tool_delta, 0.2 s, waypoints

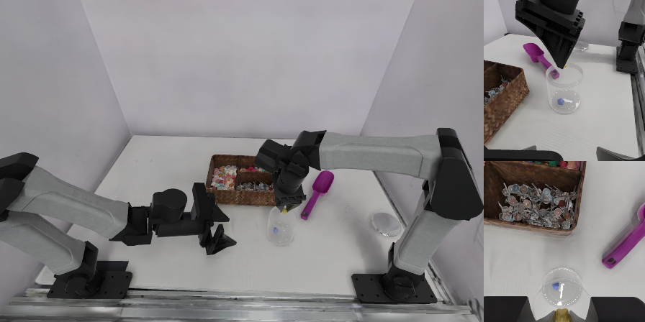R 126 552 418, -2 93 38, 100 -2 10, 15. L -34 579 362, 90 33 27, 29 1 -96, 73. Camera 678, 0 66 75, 100 -1 0

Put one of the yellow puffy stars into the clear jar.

R497500507500500501497 L500500500500500500499
